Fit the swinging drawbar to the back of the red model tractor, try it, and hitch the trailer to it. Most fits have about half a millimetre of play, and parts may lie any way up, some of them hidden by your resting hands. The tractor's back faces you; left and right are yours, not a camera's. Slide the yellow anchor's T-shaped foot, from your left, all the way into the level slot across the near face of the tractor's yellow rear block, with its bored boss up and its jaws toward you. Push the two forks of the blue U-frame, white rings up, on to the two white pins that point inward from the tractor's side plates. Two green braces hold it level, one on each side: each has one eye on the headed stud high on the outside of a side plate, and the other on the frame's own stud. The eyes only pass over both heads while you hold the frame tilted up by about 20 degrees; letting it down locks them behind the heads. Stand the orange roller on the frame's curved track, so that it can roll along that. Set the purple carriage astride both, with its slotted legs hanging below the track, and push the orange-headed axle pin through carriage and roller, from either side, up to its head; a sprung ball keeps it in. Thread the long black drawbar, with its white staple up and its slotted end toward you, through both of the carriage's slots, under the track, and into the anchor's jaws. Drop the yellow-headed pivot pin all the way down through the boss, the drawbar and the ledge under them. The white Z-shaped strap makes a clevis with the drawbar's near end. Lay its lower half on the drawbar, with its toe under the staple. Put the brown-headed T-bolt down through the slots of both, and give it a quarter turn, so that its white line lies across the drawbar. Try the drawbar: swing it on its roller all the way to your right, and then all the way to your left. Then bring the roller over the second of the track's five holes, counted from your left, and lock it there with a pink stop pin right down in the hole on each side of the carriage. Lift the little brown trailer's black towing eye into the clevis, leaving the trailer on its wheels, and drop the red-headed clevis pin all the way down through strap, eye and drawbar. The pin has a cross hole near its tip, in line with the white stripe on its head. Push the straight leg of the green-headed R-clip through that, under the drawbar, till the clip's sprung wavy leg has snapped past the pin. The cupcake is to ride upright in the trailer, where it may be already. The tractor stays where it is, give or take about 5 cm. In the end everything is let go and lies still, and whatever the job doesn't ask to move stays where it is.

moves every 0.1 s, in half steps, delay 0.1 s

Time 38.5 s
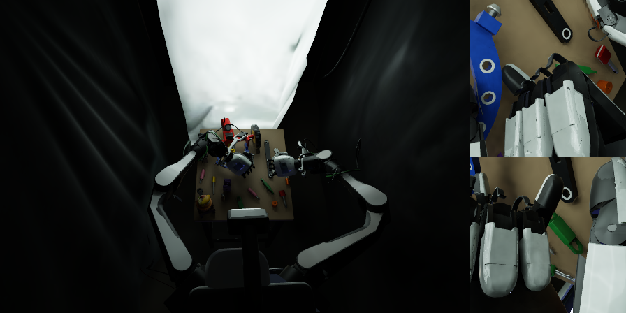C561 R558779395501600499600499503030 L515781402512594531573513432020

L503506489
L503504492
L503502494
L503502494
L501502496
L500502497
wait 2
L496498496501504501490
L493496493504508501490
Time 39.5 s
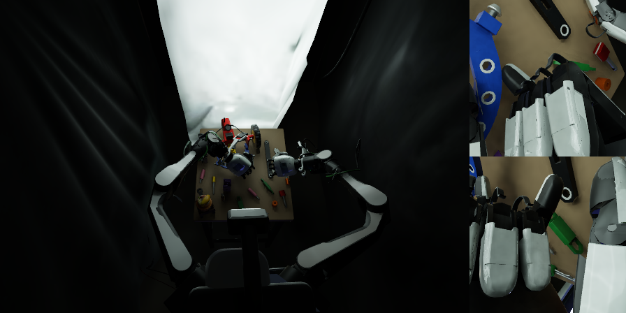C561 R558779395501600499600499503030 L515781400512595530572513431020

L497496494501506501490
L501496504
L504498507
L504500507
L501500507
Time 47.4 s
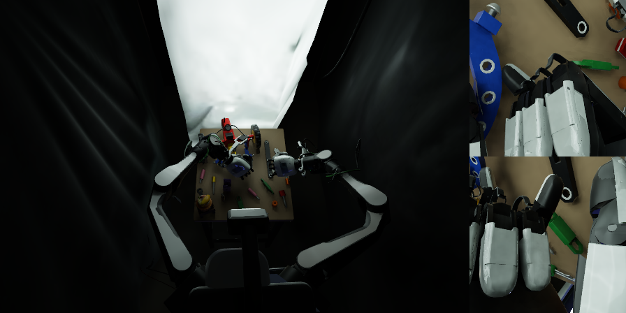C561 R558779395501600499600499503030 L514785403507588546568530433020

L493516504525500506490
L491518506525498506490
L493516504524498507490
L493510504513498504490
L493506501
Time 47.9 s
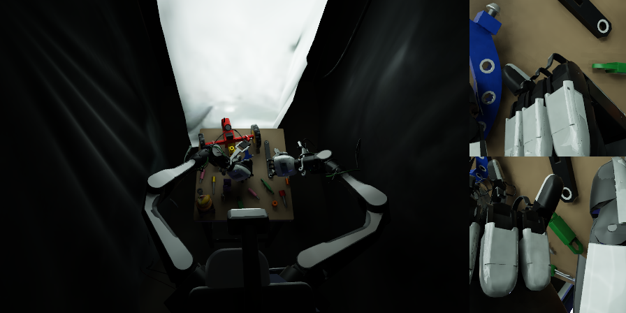C561 R558779395501600499600499503030 L514788404505580559567541438020

L493506501
L493506501
L493506501
L493506501
L493506501
L493506501
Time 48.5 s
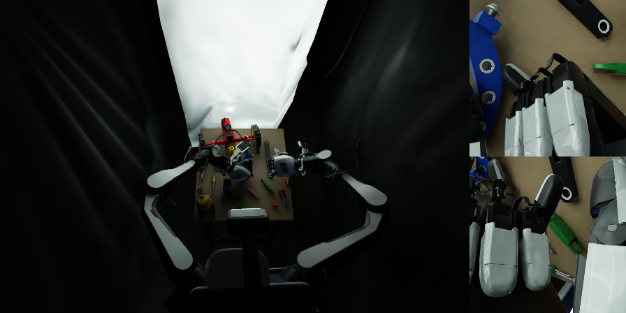C561 R558779395501600499600499503030 L514788404505580560567542439020

L496504501
L496504501
L496504501
L496504501
L497502500
L497502500
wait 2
L497502500500500500519
L497502500500500500519
L497502500500500500516
L499500499500502500509
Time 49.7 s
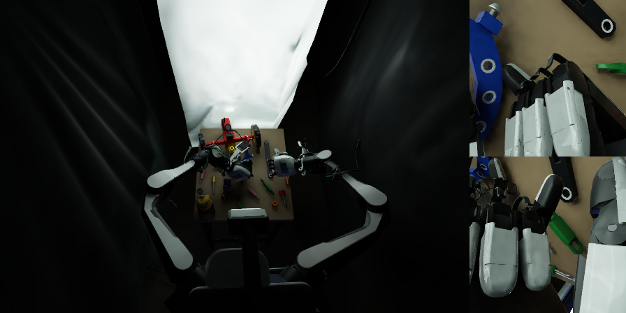C561 R558779395501600499600499503030 L514788405504580560567542439027

L500500497500502500506
L500500497500502500505
hold
hold
hold
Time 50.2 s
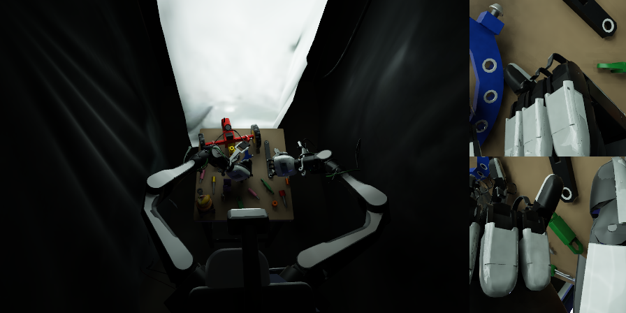C561 R558779395501600499600499503030 L514788405505579560567542439030

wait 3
L504482482
L506462466
R476498481506496500500 L499454462
R454498461508492500500 L493458462
R440498447508492500500 L489468460
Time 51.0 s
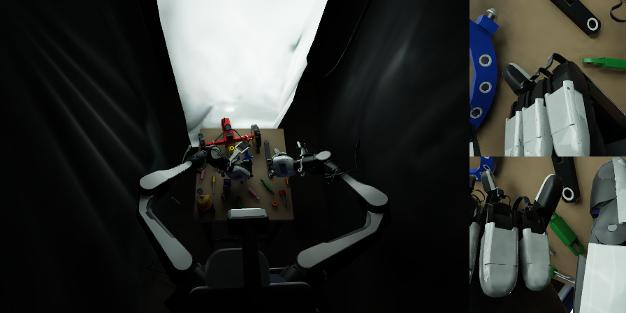C561 R555779393501600503600498506030 L513781400504579561567543440030

R440498444510492499500 L473466464497504500500
R443498444511492500500 L462460470
R448498444510494499500 L454460475
R448500444509494497500 L449460477497502500496
R445498444510492499500 L449458474
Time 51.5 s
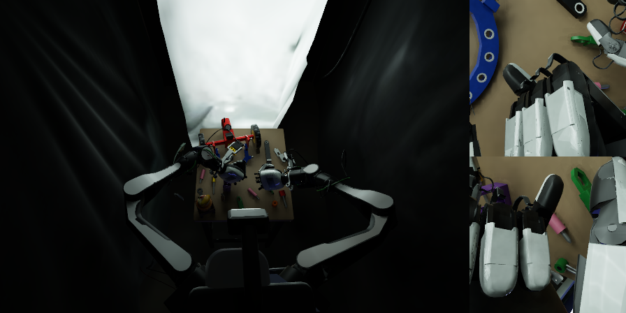C561 R540779381502599512599497512030 L504772395504579561567543440030

R447498446510492499500 L452460474
R445500444509492497500 L470476481
R444500446509492497500 L490494487
R444500449507492499500 L503502489
R459500461504494501500 L510502487
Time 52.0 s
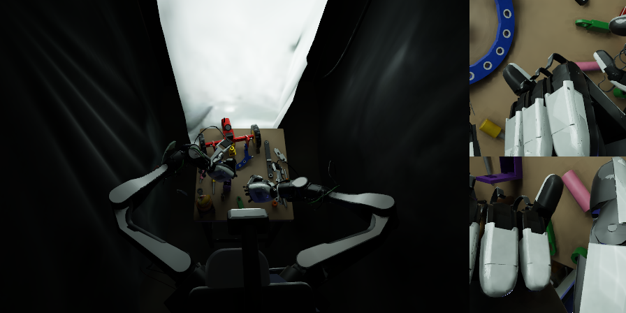C561 R527778368502598522598494519030 L495766394503579561568543441030

R465500467503494500505 L511502489
R472502471504496499505 L511504489
R475500477504496499505 L509502492
R476500476503496500505 L506502494
R479500481503496500505 L504502496
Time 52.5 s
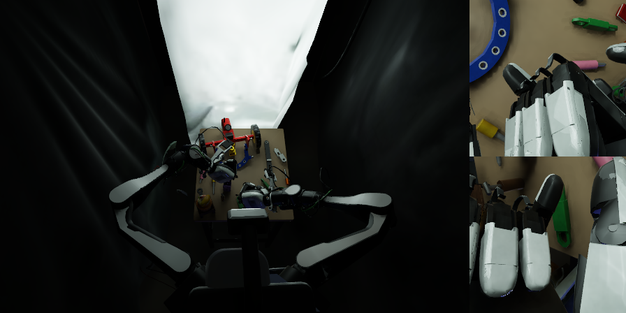C561 R522778363502597525597493522031 L496767393504580561567543439030

R485502484
R487500487
R487500487503498500500
R486500489
R489502489
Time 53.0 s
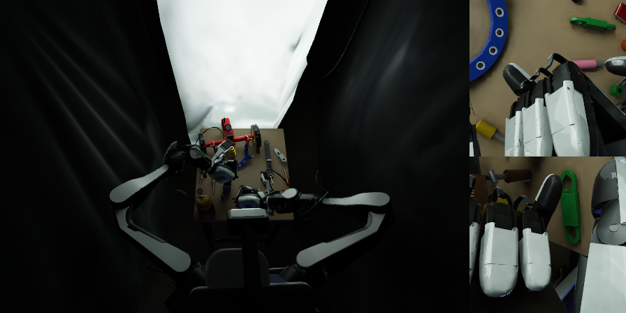C561 R518778360501596527597492523031 L497767392504580560567542439030

R493502493
R497500497
hold
hold
hold
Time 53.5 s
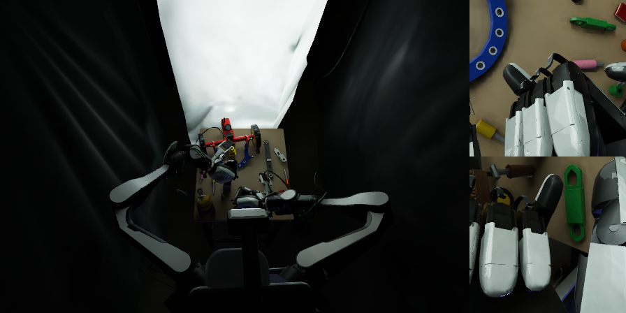C561 R518778360501596527597492523031 L497767392504580560567542439030

R489516480
R478530460
R481530457
R481528457493498499500
R481526466
R483530466
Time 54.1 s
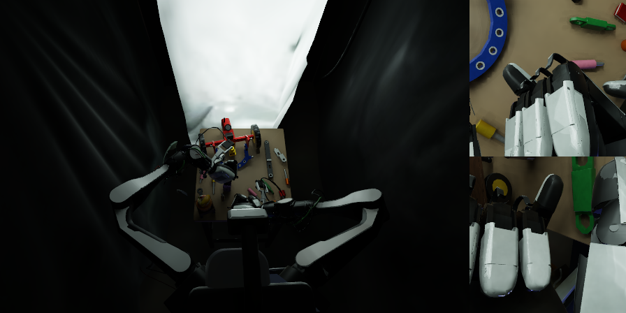C561 R514783353502596530597491524031 L497767392504580560567542439030

R488522470494500500500
R490522482
R496522493
R497524497499502501500
R500520500
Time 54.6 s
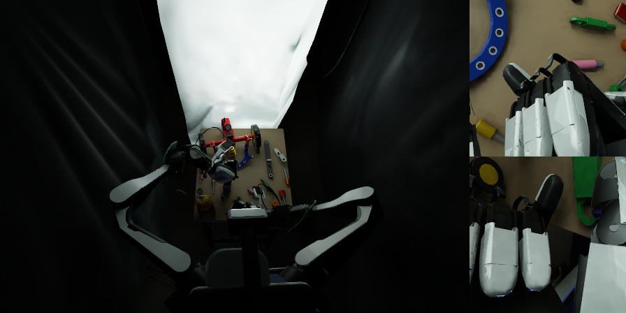C561 R512788349501596528597492524031 L497767392504580560567542439030

R499516499
R499514499
R500514500
R500516500
R500512500499500501493
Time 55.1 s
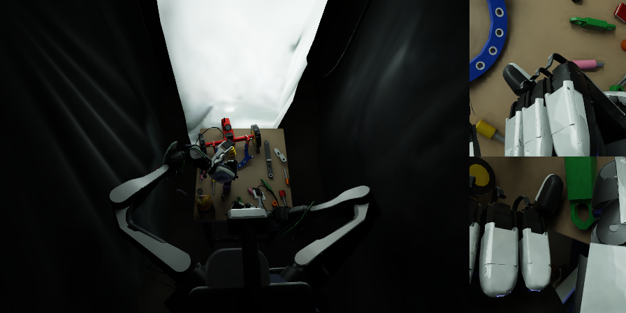C561 R512791349501596528597492524031 L497767392504580560567542439030

R500506500499500501493
R503506500499500499491
R503506500499502499493
R503506500499502499474
R503504500499502499476
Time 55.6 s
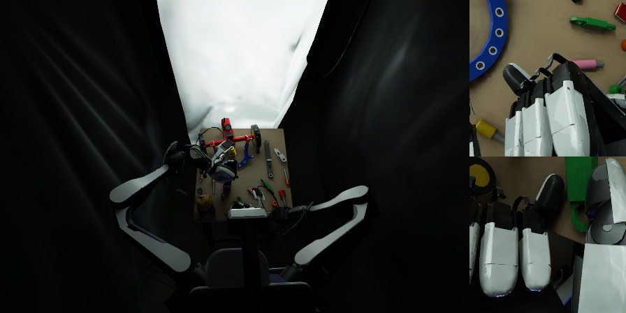C561 R511792349500596527597493524020 L497767392504580560567542439030

R503502500499500499483
R503502500499500499483
R501502501501500499483
hold
hold
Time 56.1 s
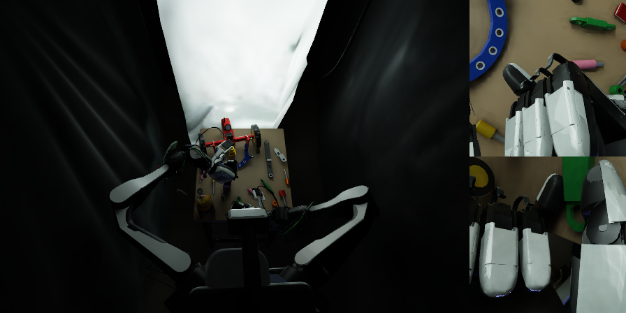C561 R511792349500596528597493524020 L497767392504580560567542439030

hold
hold
L501500501493486493500
L501498501487472484500
L501498501485468481500
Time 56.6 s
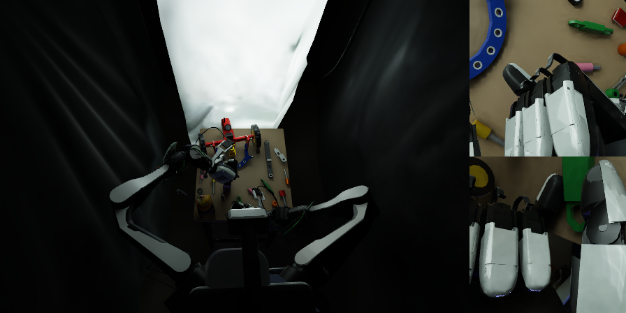C561 R511792349500596528597493524020 L498766392504582557574536443030

L500498500485468481500
L496498501483468483500
L496498501483468483500
L497498500483470483500
L497498500482470484500
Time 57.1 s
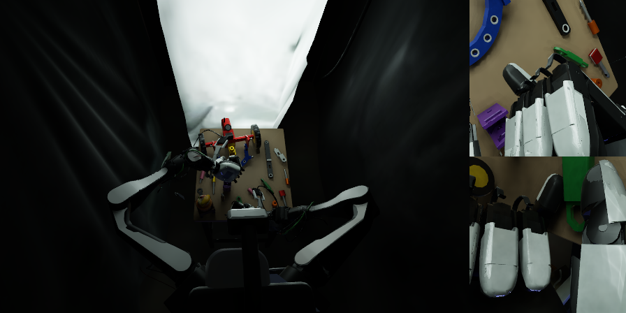C561 R511792349500596528597493524020 L499766392504590544591515461030

L497498500482470484500
L499496501482470484500
L499498501480470483500
L499498501480470483500
L496500501479470484500
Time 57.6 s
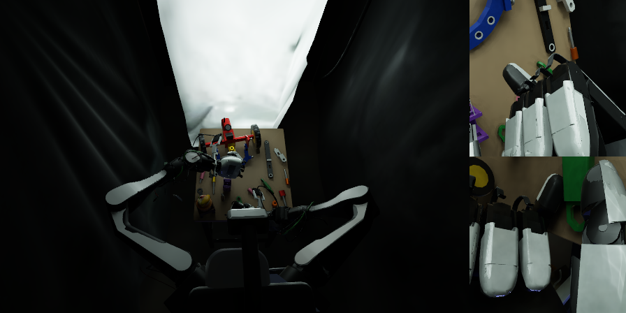C561 R511792349500596528597493524020 L500765391509595529599495484030

L496498501480470486500
L499498501480470486500
L499498501479470484500
L500498500478472486500
L499498501478472486500
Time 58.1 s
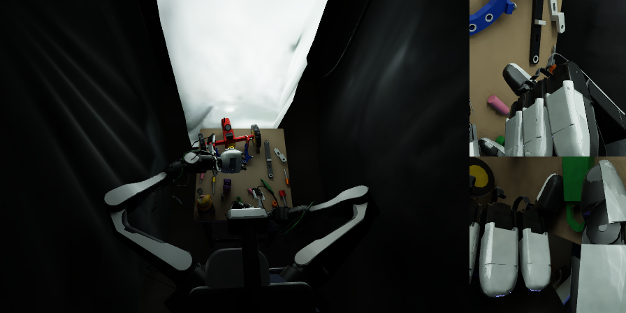C561 R511792349500596528597493524020 L501765391517598512598482511030

L499496501479472484500
L499496501479470484500
L497496503478472486500
L500494503478472486500
L501492504478472486500
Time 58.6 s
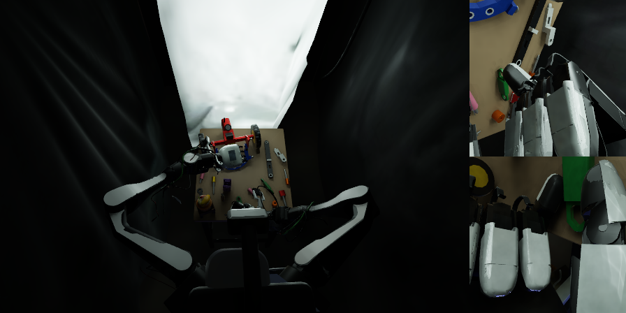C561 R511792349500596528597493524020 L501764391529596498589474538030

L500494503479472484500
L501494501479474484500
L501498499475474486500
L503496500475474486500
L506496503478474486500
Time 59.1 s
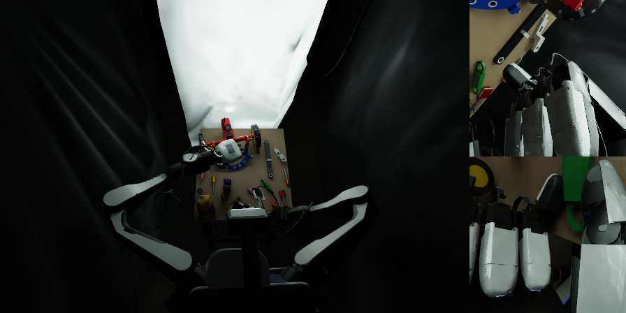C561 R511792349500596528597493524020 L502763391543589486573474563030

L504496501476474484500
L503496500475474486500
L500496503475474486500
L499496504476474487500
L497496506476474487500
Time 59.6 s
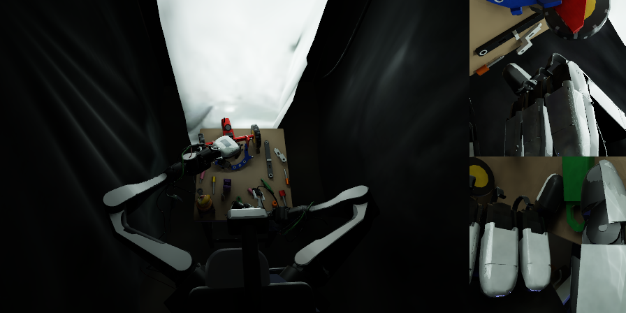C561 R511792349500596528597493524020 L502762391559578479554482582030

L497496508476472487500
L499496507475474486500
L501496504475474486500
L500496503473474487500
L500496503473474487500
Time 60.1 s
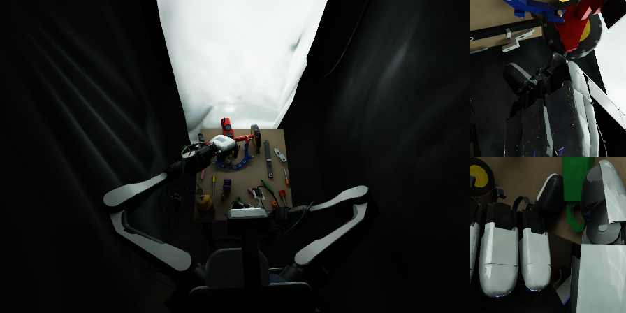C561 R511792349500596528597493524020 L503761391573564477532497595030

L501496504473474487500
L500496503475476486500
L501496501473476487500
L500498503473476487500
L501496504473474487500
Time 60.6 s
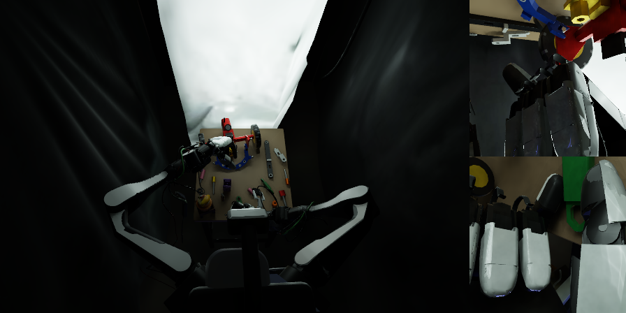C561 R511792349500596528597493524020 L504760391585549480513518598030

L500496503473476487500
L500498503472476488500
L500498503472476488500
L500496503472476488500
L503496503472476488500
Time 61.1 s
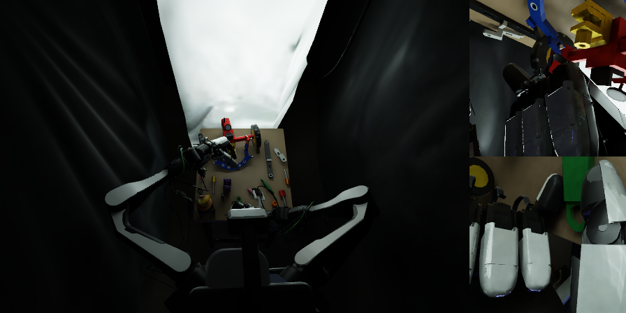C561 R511792349500596528597493524020 L504759390593534488497541591030

L501496504472476488500
L501498501472478488500
L501498501470478487500
L500498503469476488500
R501472501 L500498503470476490500
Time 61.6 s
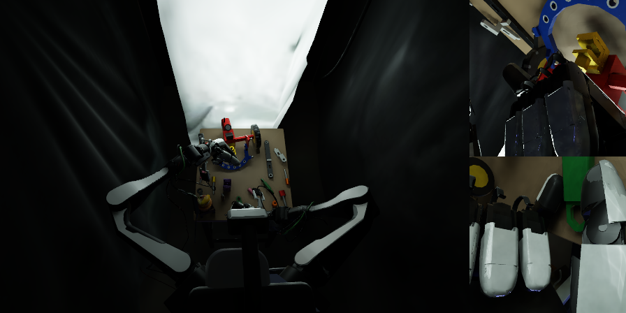C561 R511792349500596528597493524020 L505759390598521500486564575030

R503442503 L501496501470478490500
R500426528511502506490 L501496501472480491500
R494416562525500517490 L500498503475482491500
R492434558521502519490 L500498503480486494500
R497440562522502517490 L501498501480486494500
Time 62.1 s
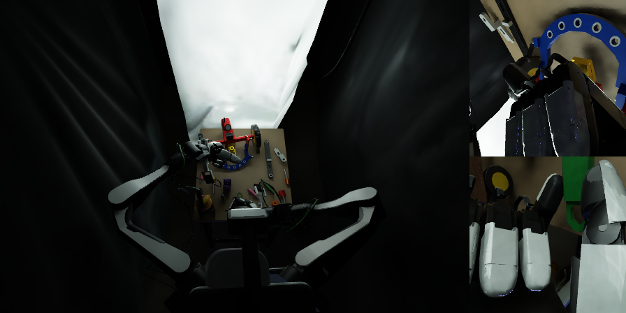C561 R512782353498595530597495522020 L506758390598515512481581556030

R495438566524500519490 L501498501479486493500
R492438566525500520490 L501498501480488494500
R492436569525500520490 L500498503480486494500
R489438564524498521490 L501498501479484493500
R489440561524498519490 L501498501480486494500
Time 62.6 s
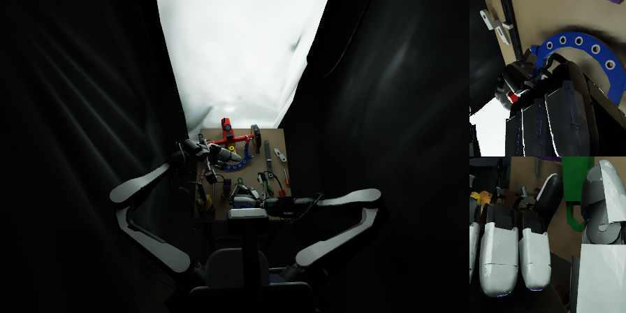C561 R511773367487589543598505520020 L506757390597511522481590538030

R493458538517498511490 L499500501489494497500
R491460531515498510490
R491460531515498513490
R490456532515498513490
R493462527513498510490
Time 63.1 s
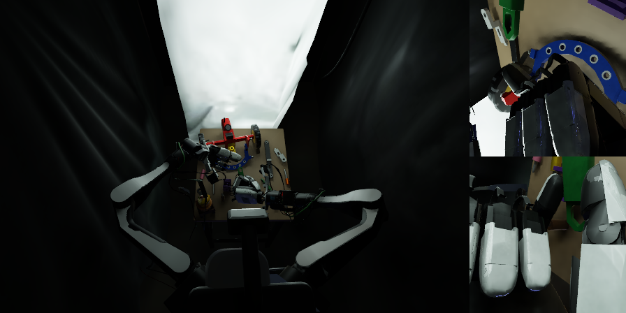C561 R512768374482584551598509520020 L506757390596511524481592533030

R491464523513496510490
R490468518513496510490
R491468517511498509490
R491470517510498507490
R491468517513496507490
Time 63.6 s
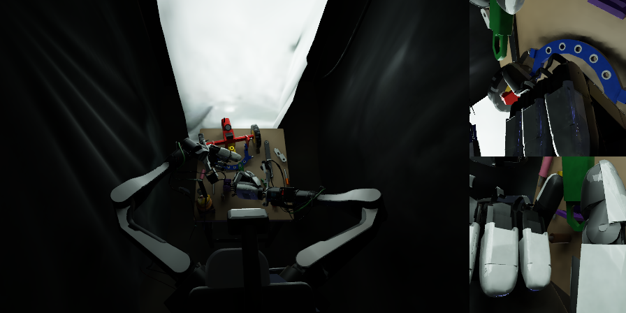C561 R512765378480582554597511520020 L506757390596511524481592533030

R491470514513496507490
R491474508508496506490
R490476504506498506490
R491476503507498504490
R491476503507496504490
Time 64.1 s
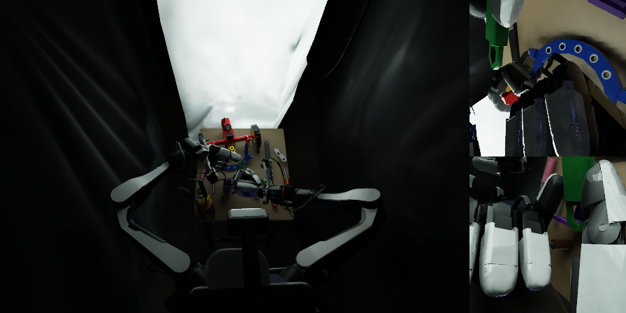C561 R512764380479581555597512520020 L506757391596511524481592533030

R491478503507496504490
R494482503504498504490
R497490500
R500494500
hold
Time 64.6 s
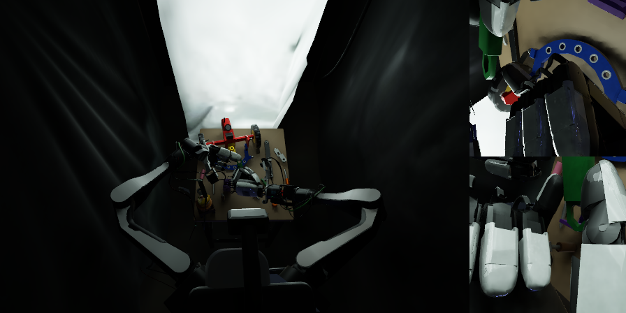C561 R511762380476579557597513522020 L506757391596511524481592533030

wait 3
L502506484503502503500
L502512473506504503500
L505512465504508501500
L502512467504506501500
L496510479
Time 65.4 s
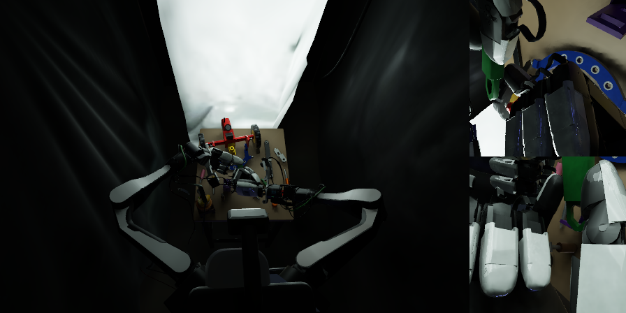C561 R511761380476579557597513522020 L508759385597512521481591537030

L497508483
L499508484
L500508483
L500508483
L502508484
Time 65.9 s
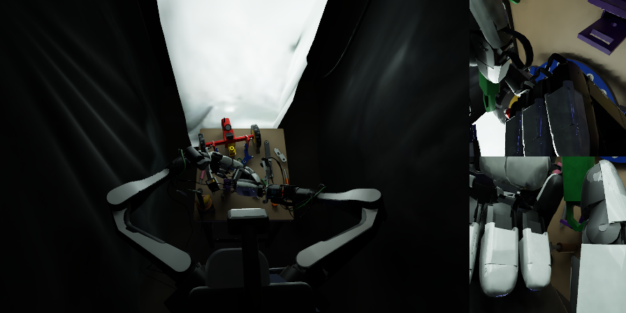C561 R511761380476579557597513522020 L508761382597512521481591537030

L500504492
L499502496
L499502499500502500472
L499502499500502500472
L497500500500500500483
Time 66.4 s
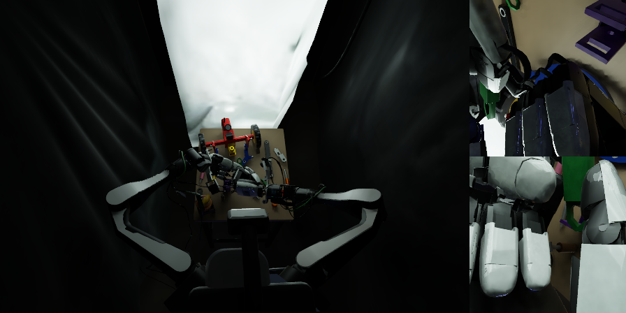C561 R511761380476578557597513523020 L509761380597512520481591537014

L497500500500500500490
L500500500500500500490
L500502500500500500490
L500500500
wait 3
R501500501
R504498504
R504498504500502500520
R503498503503502500520
R501498501500500500517
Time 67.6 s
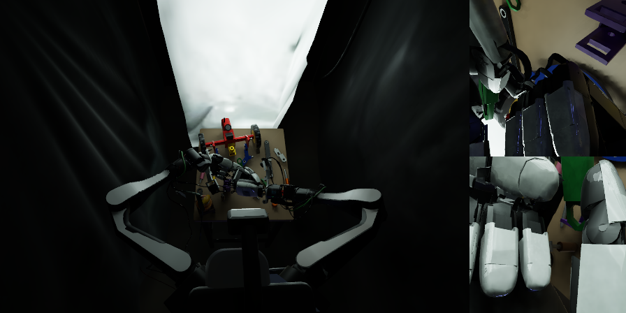C561 R511761380476579557597513522027 L509761381597511520482591538011

R500500500501498499510 L499502499500500500493
R500498500501500499507 L499502499500500500493
R501500501501500499505 L500502500500500500493
R501500501500500500505
hold
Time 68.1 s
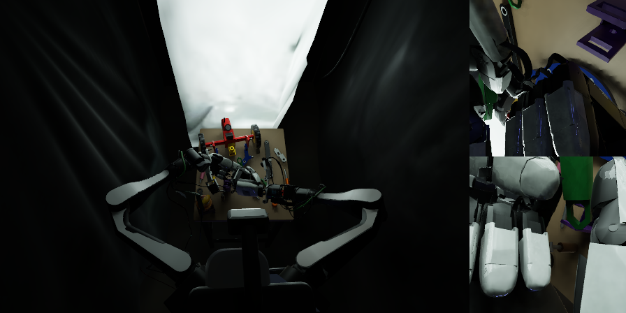C561 R511761380476579557597513522031 L509761381597511520482591538011

hold
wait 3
L484474498
L470448495499500501493
L462434498
R508512503 L448438504
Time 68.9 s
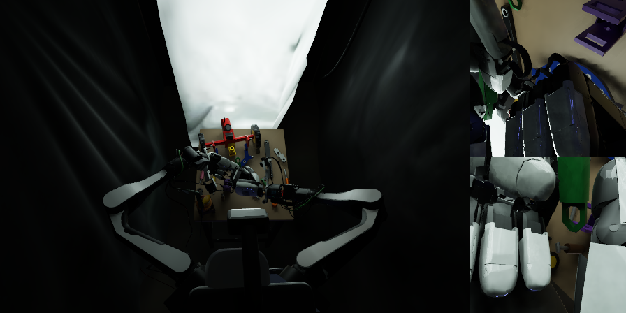C561 R508757379471576558595517526032 L505755379598514517481591537011

R518524507496506493500 L432442508500496497493
R527532513494508489500 L432452516500492497493
R540546498490512484500 L418466522500488497493
R541538476493512484500 L404486516503490500493
R489490438501496504500 L415492505499494499493
